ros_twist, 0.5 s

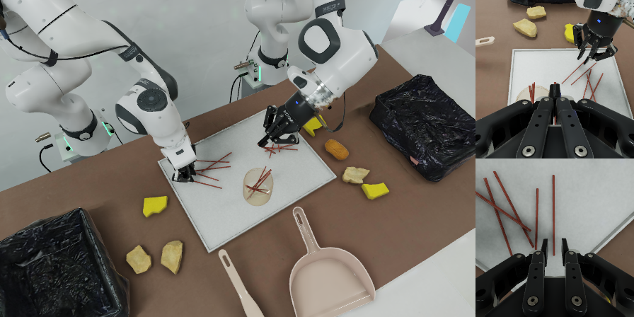R 401 -138 44, 12 12 -99, 73 -68 0, 22. L 503 51 236, -4 -72 -70, -100 -1 6, 2. Camera 906 -237 961, -46 24 -85, 46 89 0

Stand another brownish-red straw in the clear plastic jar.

right_twist: {linear: {x: 0.000, y: 0.000, z: 0.000}, angular: {x: 0.00, y: 0.00, z: 0.00}}
right_gripper: {position: 0.022}
left_twist: {linear: {x: 0.046, y: -0.083, z: 0.003}, angular: {x: -0.16, y: -0.04, z: -0.06}}
left_gripper: {position: 0.000}
